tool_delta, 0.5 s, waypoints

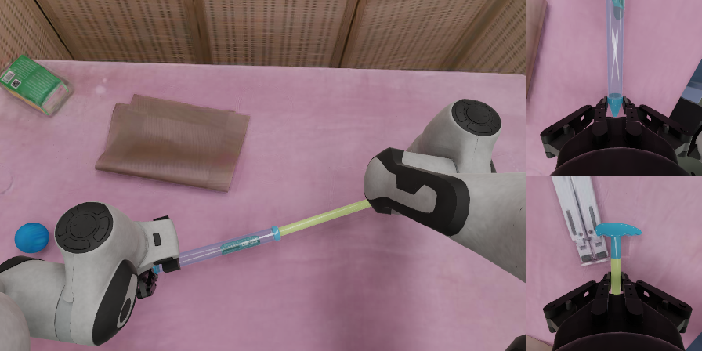R 308 806 284, 0 100 0, 32 0 -95, 17. L -213 808 122, 0 100 0, 28 0 -96, 29. Camera 863, 2 93 37, 100 -2 0

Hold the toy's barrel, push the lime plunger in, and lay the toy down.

R417501501500500500483 L500500500500500500471
